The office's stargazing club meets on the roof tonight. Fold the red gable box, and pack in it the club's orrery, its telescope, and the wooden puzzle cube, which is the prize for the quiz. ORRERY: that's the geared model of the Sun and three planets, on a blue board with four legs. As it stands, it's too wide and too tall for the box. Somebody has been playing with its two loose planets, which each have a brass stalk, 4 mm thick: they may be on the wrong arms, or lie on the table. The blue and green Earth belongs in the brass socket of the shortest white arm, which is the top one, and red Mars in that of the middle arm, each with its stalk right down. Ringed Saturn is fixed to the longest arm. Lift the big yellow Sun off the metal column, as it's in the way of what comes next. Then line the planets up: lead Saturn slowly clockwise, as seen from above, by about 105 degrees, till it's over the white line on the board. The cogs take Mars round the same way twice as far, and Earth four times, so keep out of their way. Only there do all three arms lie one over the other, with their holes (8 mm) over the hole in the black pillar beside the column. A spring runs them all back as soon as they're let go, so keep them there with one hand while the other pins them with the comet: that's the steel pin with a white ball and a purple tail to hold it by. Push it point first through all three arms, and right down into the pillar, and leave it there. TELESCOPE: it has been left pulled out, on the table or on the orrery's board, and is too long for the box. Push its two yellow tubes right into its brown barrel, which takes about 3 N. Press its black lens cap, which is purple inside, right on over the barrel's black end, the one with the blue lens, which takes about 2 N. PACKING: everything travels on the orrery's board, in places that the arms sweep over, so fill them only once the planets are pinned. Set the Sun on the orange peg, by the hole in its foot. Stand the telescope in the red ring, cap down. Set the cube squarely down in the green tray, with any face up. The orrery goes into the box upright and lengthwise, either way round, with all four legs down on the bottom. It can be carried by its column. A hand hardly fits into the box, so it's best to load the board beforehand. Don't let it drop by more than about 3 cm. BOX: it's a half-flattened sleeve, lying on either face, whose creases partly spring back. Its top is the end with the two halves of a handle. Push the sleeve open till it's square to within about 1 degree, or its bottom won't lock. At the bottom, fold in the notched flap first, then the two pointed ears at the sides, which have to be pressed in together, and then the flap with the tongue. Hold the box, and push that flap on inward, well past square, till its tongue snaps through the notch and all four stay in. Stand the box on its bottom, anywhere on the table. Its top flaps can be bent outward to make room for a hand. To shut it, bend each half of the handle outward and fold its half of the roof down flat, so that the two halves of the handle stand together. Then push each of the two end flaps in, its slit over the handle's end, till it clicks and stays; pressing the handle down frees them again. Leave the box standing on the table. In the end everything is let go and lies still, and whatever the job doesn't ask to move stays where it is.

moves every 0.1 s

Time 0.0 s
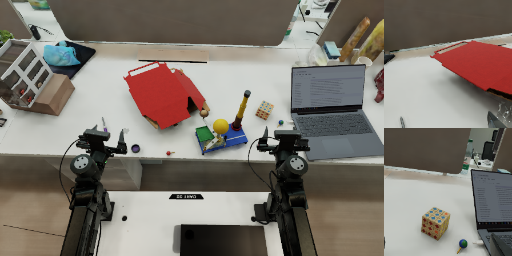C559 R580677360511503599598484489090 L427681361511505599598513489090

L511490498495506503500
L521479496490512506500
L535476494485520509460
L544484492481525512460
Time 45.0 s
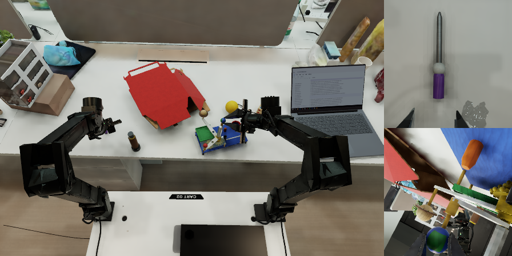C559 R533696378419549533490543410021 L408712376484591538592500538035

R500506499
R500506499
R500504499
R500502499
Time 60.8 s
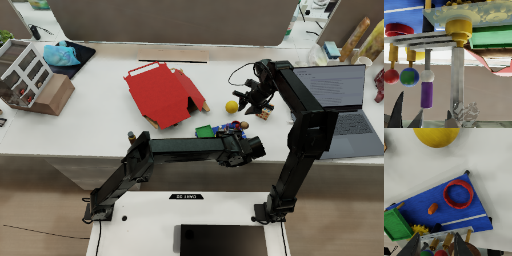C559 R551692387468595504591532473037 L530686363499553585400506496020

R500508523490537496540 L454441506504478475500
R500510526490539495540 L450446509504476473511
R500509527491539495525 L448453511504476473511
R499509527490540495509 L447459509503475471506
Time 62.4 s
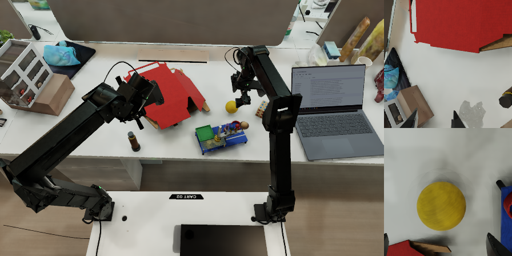C559 R549702410486599499506500400084 L448657372484572567542567439030

L456502510504477472500
L455507511504477471500
L452510512504476470500
L452515513504476470500
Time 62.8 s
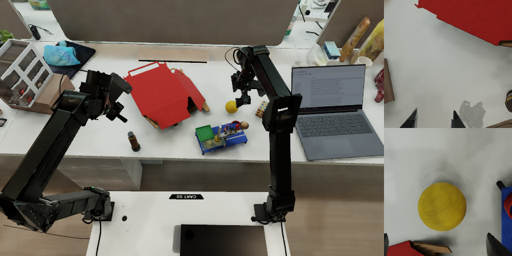C559 R549702410487599499506500400084 L428664374489578562580544459030

L453520513504477471500
L452526514505478472500
L452530514505478473500
L461524514505482478500
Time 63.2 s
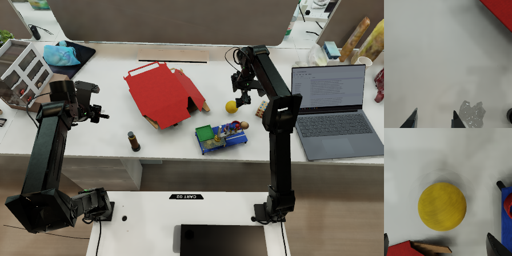C559 R549702410487599499506500400084 L408678375498580559599510489030

L469518513505486483500
L483505511506492492500
L493496508505497498500
L497491508505500501500
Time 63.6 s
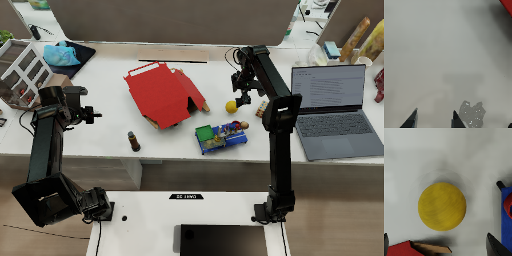C559 R549702410487599499506500400084 L403683377503579561600498498030

L497492506504500502500
L497492506504500503500
L497492506503500503500
L496494504503499502500
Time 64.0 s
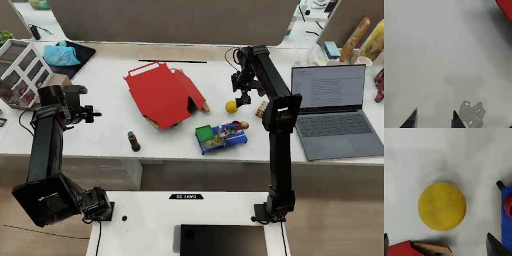C559 R549702410487599499506500400084 L403681378502578562600499498030

L497496503
L499498501
hold
hold
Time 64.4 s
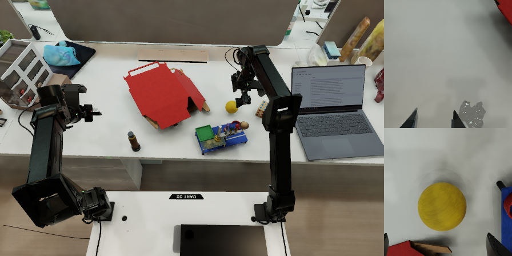C559 R549702410487599499506500400084 L402681378501577564600500499030

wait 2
R499506500
R499512500
R498517500
R497517501
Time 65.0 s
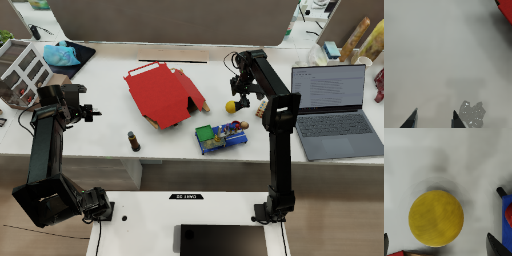C559 R549708409487599497506498400084 L402681378501577564600500499030

R497514502
R498511503
R498508503
R499506502
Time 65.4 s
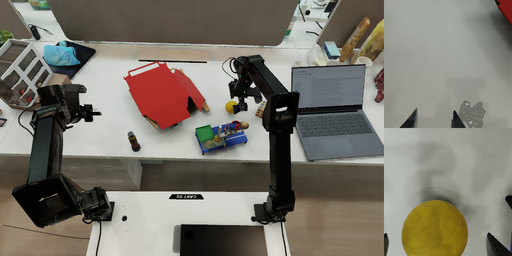C559 R548713409487599498506499400084 L402681378501577564600500499030

R499505502
R499504502
R499505501
R499506501
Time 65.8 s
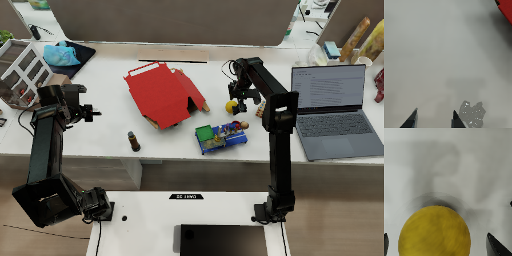C559 R548715409487599498506499400084 L402681378501577564600500499030

R499505501
R499502501501500500469
R500501500501500500469
R500500501501501500481
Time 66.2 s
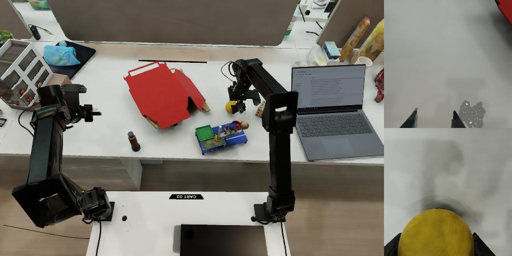C559 R548716409487599499506499400059 L402681378501577564600500499030

R500499501501501500494
R500499501501500500494
R500499501501500500494
R500500501501500500504
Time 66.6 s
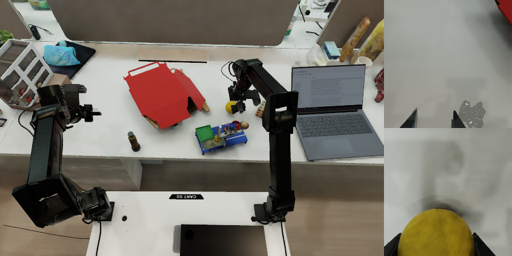C559 R548716409487599499506500400059 L402681378501577564600500499030

hold
hold
hold
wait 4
R501488500
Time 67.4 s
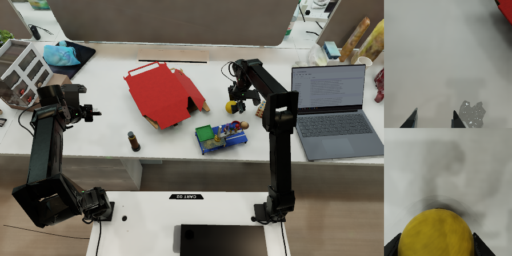C559 R548716409487599500506501400059 L402681378501577564600500499030

R501476499500499500500
R500474497499487500500
R500478494498475499500
R499488490497465499500
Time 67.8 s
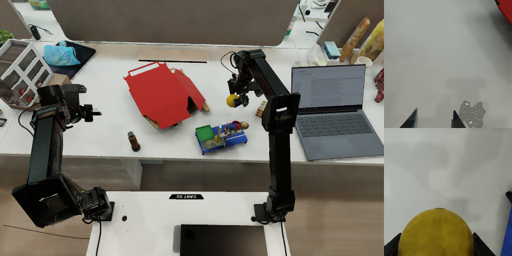C559 R547706410487599500524503403059 L402681378501577564600500499030

R498495486497459499500
R496496484497458499500
R495495485498459499500
R493496483498459499500
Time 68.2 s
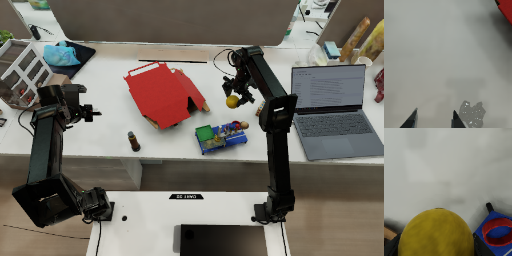C559 R546704407490599493568502427059 L402681378501577564600500499030

R493497481498459499500
R492496478498460499500
R491494477499460499500
R490494475499460500500
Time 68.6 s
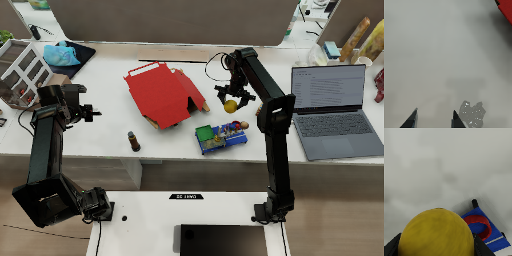C559 R542702399497599488595499469059 L402681378501577564600500499030

R489496474499460500500
R487497472500459500500
R485498470500457500500
R487501470500464501500
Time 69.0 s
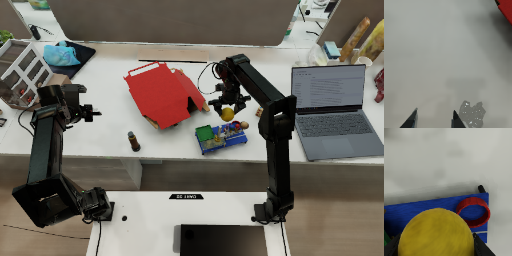C559 R537701387503599488598499520059 L402681378501577564600500499030

R491504471500471501500
R498506478500484501500
R502508483500493501500
R502506491
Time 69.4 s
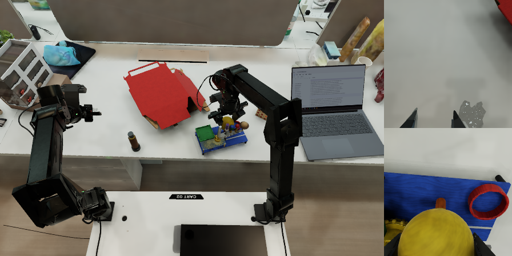C559 R537704379505599488592500538059 L402681378501577564600500499030

R500502497
hold
hold
hold
